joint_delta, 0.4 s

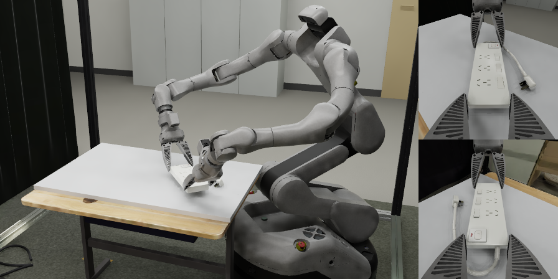R joints -2 -40 -53 -68 15 -8 74, 551 -66 47, -3 70 -72, 100 4 0, 88. L joints 8 49 46 -73 -16 7 -75, 544 132 49, 3 -70 -72, -100 -3 -1, 90. Camera 1063 1685 826, -32 -88 -34, -94 34 0

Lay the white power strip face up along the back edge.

R499505497515499514496461 L499491504523500482502461
